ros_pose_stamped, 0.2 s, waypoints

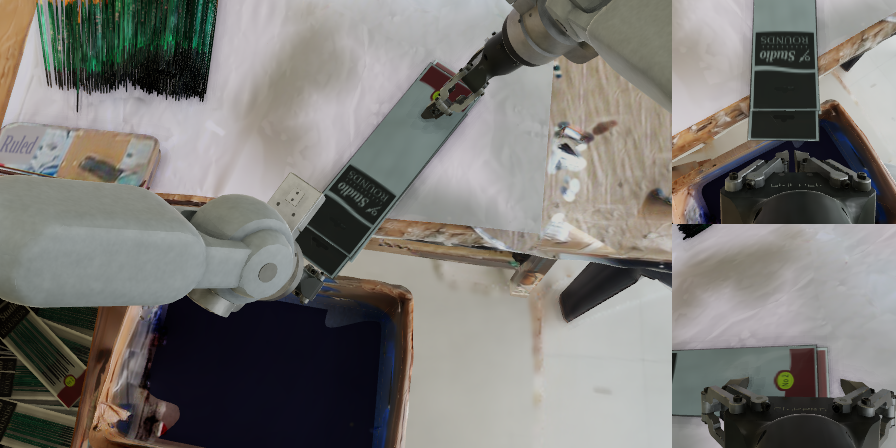R 650 -176 11, 15 41 -90, 72 -67 -19, 102. L 417 31 7, 20 -19 -96, -68 -73 1, 8. Camera 111 24 999, 35 -4 -94, -10 -99 0
right_pose: {position: {x: 0.6502, y: -0.1759, z: 0.0107}, orientation: {x: -0.901, y: -0.369, z: -0.153, w: 0.167}}
right_gripper: {position: 0.1018}
left_pose: {position: {x: 0.4169, y: 0.0313, z: 0.0074}, orientation: {x: 0.921, y: -0.364, z: 0.129, w: 0.055}}
left_gripper: {position: 0.0080}

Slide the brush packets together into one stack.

right_pose: {position: {x: 0.6437, y: -0.1688, z: 0.0096}, orientation: {x: -0.901, y: -0.369, z: -0.151, w: 0.169}}
left_pose: {position: {x: 0.4363, y: 0.0208, z: 0.0072}, orientation: {x: 0.920, y: -0.365, z: 0.132, w: 0.049}}
left_gripper: {position: 0.0061}
